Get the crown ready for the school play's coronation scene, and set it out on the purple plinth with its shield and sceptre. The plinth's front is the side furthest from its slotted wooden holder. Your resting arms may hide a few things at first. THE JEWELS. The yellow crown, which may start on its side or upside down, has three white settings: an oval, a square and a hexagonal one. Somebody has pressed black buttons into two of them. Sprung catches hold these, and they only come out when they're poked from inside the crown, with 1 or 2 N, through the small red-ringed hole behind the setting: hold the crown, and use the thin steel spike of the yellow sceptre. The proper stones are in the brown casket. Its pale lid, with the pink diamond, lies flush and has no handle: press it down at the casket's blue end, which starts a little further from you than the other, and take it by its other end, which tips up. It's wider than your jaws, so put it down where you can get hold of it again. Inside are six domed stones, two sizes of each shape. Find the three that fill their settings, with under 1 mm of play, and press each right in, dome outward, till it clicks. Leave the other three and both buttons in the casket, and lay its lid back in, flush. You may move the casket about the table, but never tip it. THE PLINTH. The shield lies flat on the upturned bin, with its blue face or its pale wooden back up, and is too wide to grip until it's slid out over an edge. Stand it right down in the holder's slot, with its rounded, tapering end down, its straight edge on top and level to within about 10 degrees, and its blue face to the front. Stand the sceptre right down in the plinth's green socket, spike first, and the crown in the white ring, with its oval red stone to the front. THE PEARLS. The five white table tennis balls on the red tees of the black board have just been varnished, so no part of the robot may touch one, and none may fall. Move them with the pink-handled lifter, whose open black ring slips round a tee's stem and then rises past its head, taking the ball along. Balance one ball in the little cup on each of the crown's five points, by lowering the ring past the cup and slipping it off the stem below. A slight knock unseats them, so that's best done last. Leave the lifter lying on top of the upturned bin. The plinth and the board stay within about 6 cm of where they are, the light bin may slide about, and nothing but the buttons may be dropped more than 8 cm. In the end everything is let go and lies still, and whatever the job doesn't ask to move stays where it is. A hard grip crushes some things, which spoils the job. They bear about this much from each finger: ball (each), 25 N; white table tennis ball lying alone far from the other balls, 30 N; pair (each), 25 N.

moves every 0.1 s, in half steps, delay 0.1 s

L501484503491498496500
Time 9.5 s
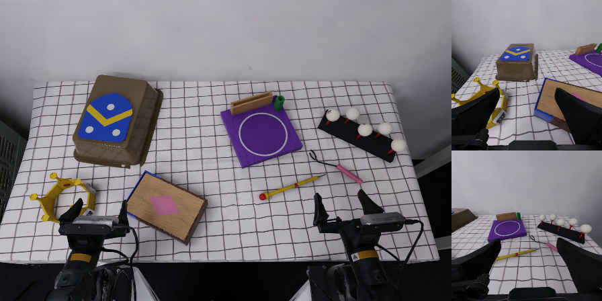C566 R571669296491524597600502509101 L429676293500538592600507498101

L501470503484498493500
L499448517472494489500
L494434528463488485500
L489432548460484486500
L485436561457480487500
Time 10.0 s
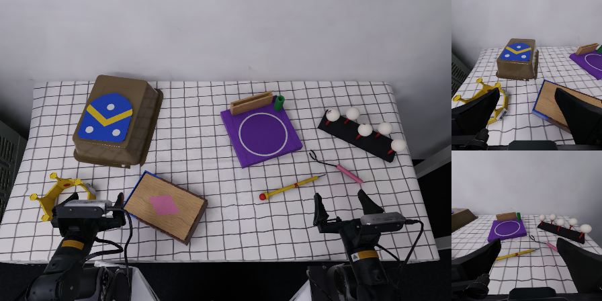C566 R571669296491524597600502509101 L428665298498558582600499503101

L483454571461476493495
L483466576467476496495
L482476569474478499500
L486484570478478501500
L488490576478478501500
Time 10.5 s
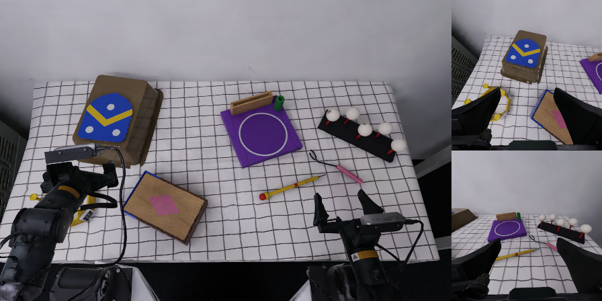C566 R571669296491524597600502509101 L425658314489574566598499518096

L487494582479476504500
L488500585482476505500
L490508585484476506500
L492514586484476506500
L495508559491482505500
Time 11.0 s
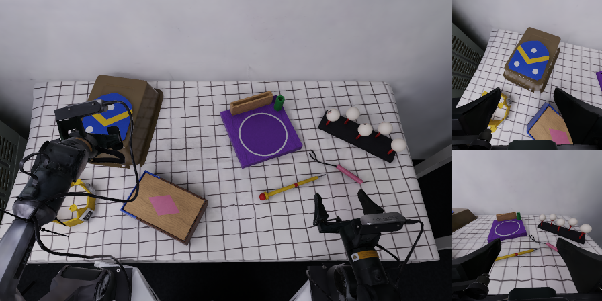C566 R571669296491524597600502509101 L423660332477581553594506533096

L496514557492484507495
L495520564491482509495
L496524577491478511500
L497518556494484508500
L498522554496484509500
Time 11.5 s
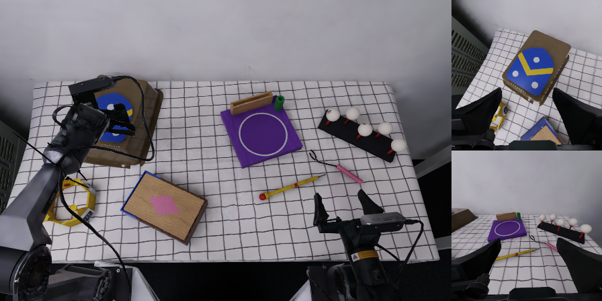C566 R571669296491524597600502509101 L423664344467583546590512542092

L500530559498482510500
L501538571497478512500
L501528551498484510500
L500530548500484511500
L501532547501484512500
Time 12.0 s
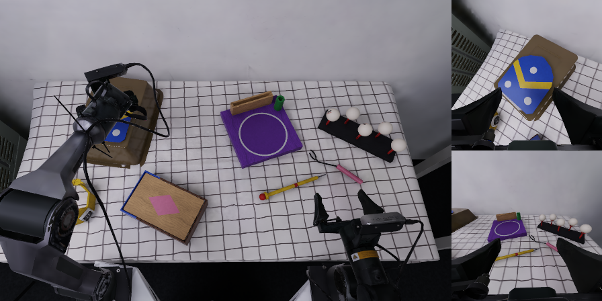C566 R571669296491524597600502509101 L423670356458581541584518551092

L502534549503484512500
L503530543501486512500
L501520531500488509500
L500516524501490507500
L501514518501492507500
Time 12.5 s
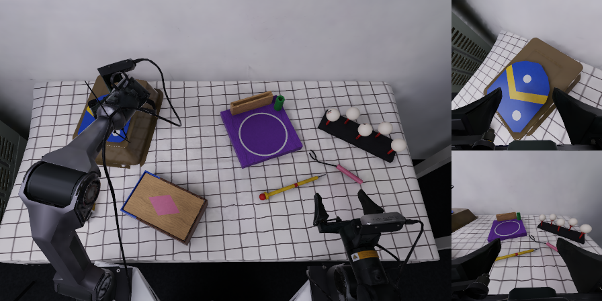C566 R571669296491524597600502509101 L424678365450578538579523557092

L502514516501492507500
L501512513502492505500
L501510513502494505500
L500508511502494505500
L501508512502494505500
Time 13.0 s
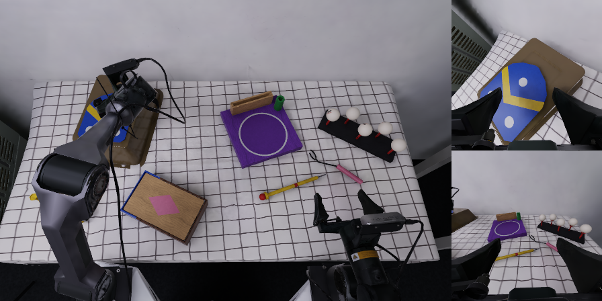C566 R571669296491524597600502509101 L425680367447577537577524560092

L500508509502494505500
L499504506502496505500
hold
hold
hold
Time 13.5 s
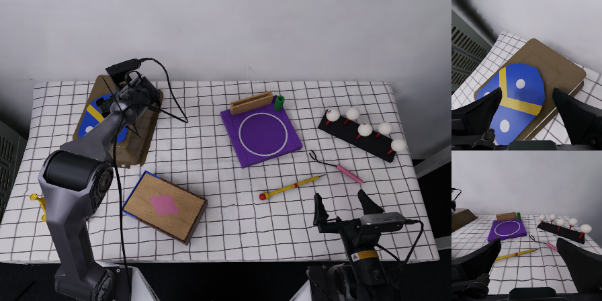C566 R571669296491524597600502509101 L425682369446576537576524561092

hold
hold
hold
hold
hold
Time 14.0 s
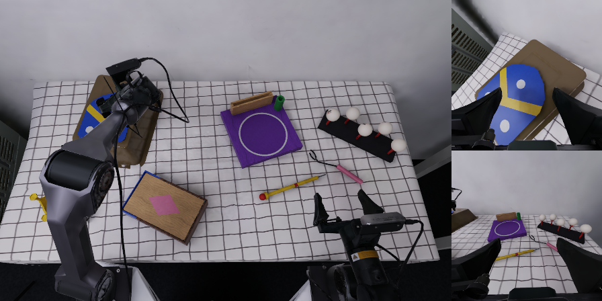C566 R571669296491524597600502509101 L424681369445575537575525562092

hold
L498510499
L496522498
L496528498502498501500
L498532499
L500524500
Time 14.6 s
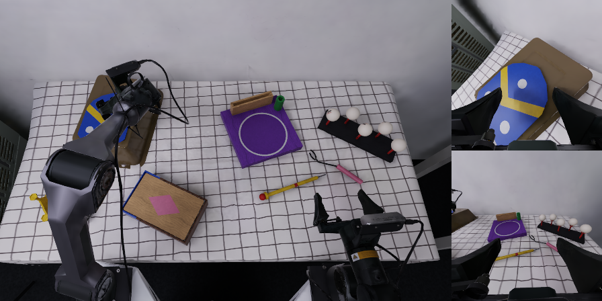C566 R571669296491524597600502509101 L423684368442574535573526564092

L503514503
L493508492501506498500
L480508480500510500500
L475506469500514500500
L469506462498514499500
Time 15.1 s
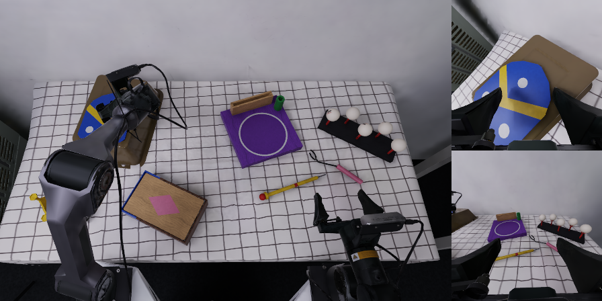C566 R571669296491524597600502509101 L422686366444573539576526560092

L466506458498512499500
L466506458497512497500
L477506472499508497500
L480504476499510497500
L480502476498510499500
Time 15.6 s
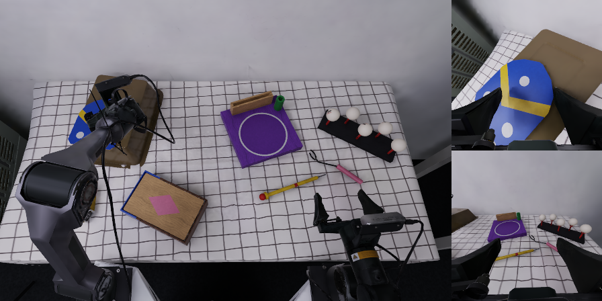C566 R571669296491524597600502509101 L417686360448574542580525555092

L479504473498510499500
L483504479498506499500
L487502481498506499500
L487502481498506499500
L485504480498506499500
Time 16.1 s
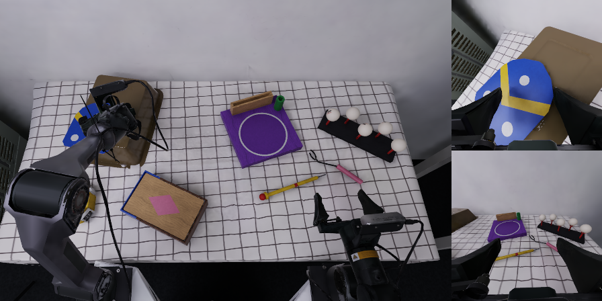C566 R571669296491524597600502509101 L414686356449574544582525552092

L487504481498508499500
L485504480498508499500
L488502483498506499500
L492502488
L495502491
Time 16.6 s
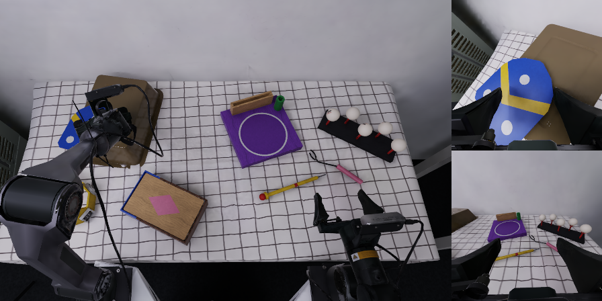C566 R571669296491524597600502509101 L412686354451574546583525550092

L497502492
L496502494
L496502494
L498502495
L498502495
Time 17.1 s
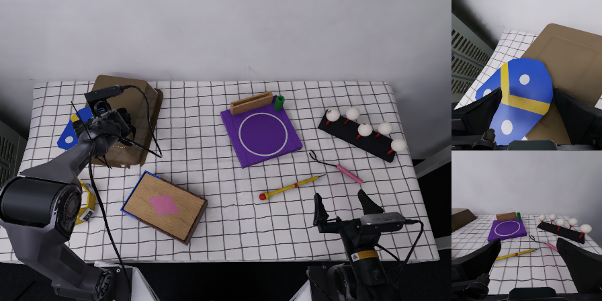C566 R571669296491524597600502509101 L412686354451574546584525549092

hold
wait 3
L510500511
L518500523
L514476522
L509452515
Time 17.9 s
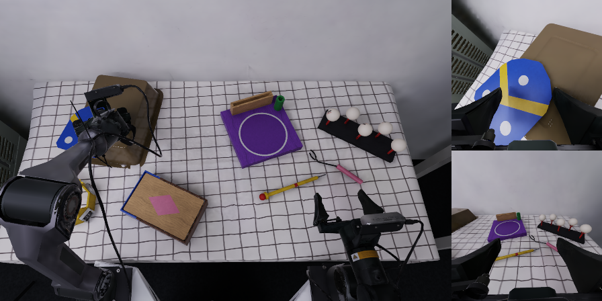C566 R571669296491524597600502509101 L413685355452575546584525548092

L510440493498504505495
L516434479495508511495
L519452458489516519491
L521474444484520526493
L518494436480524530490
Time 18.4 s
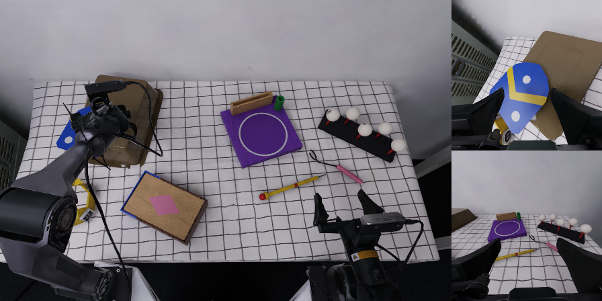C566 R571669296491524597600502509101 L416677348449573545585538537079

L512500440478526534492
L509500447480526535490
L508500453482524536493
L507498461483524532491
L505498465484522530494
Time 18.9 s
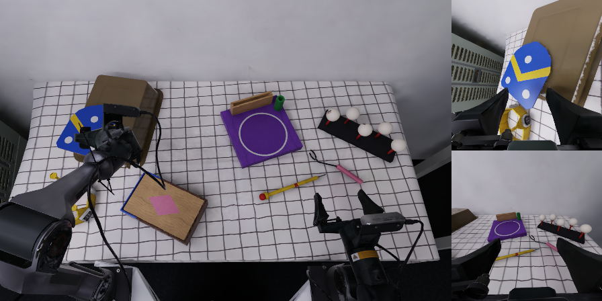C566 R571669296491524597600502509101 L417679336441568543579560513063

L502496470487522529492
L503496473486522531494
L503496475486522531491
L504496476485524533493
L503494484492516523500
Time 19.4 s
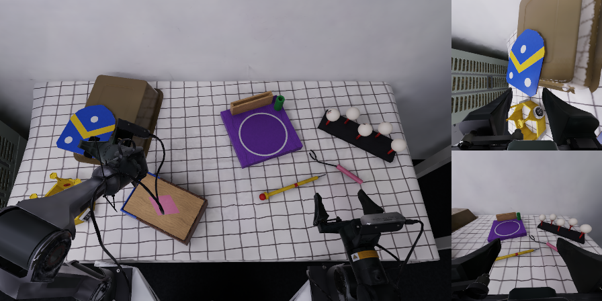C566 R571669296491524597600502509101 L418681330436562545567574494051

L505494489494516524500
L504494491493516525500
L506494492494516524500
L505498494491516525500
L507502494488518526500
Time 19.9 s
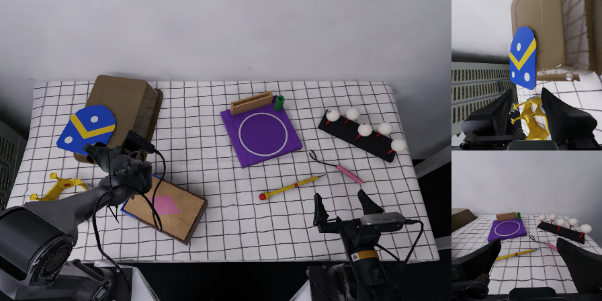C566 R571669296491524597600502509101 L419682327433556549555581481050

L507502494488516526500
L506502496491514525500
L505504498492514523500
L504500500494510517500
L504498502500506511500
